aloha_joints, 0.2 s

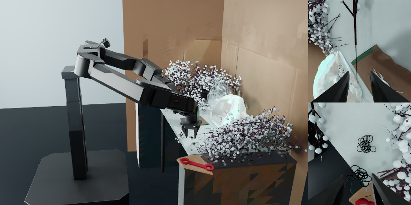R joints -73 43 94 -52 -66 47 55, 529 -352 67, 5 7 -100, 87 -49 1, 43. L joints 69 -7 -97 57 -6 -26 -18, 605 -56 60, 59 -39 -70, -51 49 -71, 35. Camera 138 -1757 787, 13 93 -34, 99 -13 0
[1.206, -0.115, -1.687, 0.994, -0.098, -0.448, -0.306, 0.35, -1.274, 0.756, 1.634, -0.909, -1.148, 0.820, 0.952, 0.43]

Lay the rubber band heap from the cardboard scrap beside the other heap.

[1.196, -0.104, -1.688, 0.976, -0.099, -0.449, -0.308, 0.36, -1.233, 0.727, 1.644, -0.836, -1.110, 0.838, 0.904, 0.38]
